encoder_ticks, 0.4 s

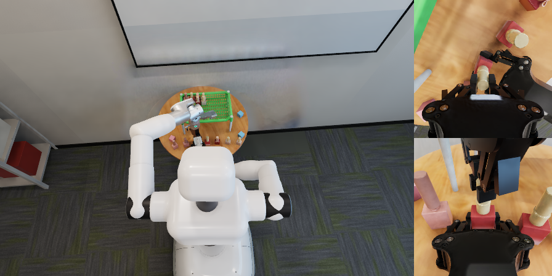R joints 48 7 -103 -70 72 -15 -55, 491 68 19, 87 22 -44, 24 -97 1, 31. L joints -91 7 125 -55 -88 58 -21, 495 70 81, 0 0 -100, -81 -59 0, 15. Camera -194 -13 1340, 48 1 -88, -1 -100 -2
2594,2129,881,1248,2871,1877,1423,31,1008,2122,3475,1423,1045,2711,1804,15

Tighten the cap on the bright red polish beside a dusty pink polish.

2594,2129,880,1248,2871,1876,1423,0,1008,2110,3504,1432,1096,2673,1742,0
